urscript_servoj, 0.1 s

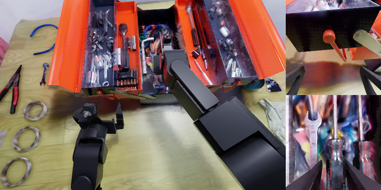R joints -50 -11 34 -39 -21 -28 60, 629 6 66, 45 1 -89, 4 -100 1, 41. L joints -4 -4 1 105 4 -1 -33, 444 227 106, 93 0 -37, -1 -100 -1, 99. Camera 289 93 556, 40 0 -92, 1 -100 0
servoj([-0.8679, -0.1872, 0.5994, -0.6816, -0.3623, -0.4827, 1.0437]) # right
rq_move(150) # right
servoj([-0.0641, -0.0718, 0.0203, 1.8357, 0.0729, -0.0166, -0.5762]) # left
rq_move(2) # left

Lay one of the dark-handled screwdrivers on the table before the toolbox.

servoj([-0.8679, -0.1876, 0.5984, -0.6816, -0.3623, -0.4827, 1.0437]) # right
rq_move(151) # right
servoj([-0.0636, -0.0758, 0.0237, 1.8378, 0.0777, -0.0187, -0.5791]) # left
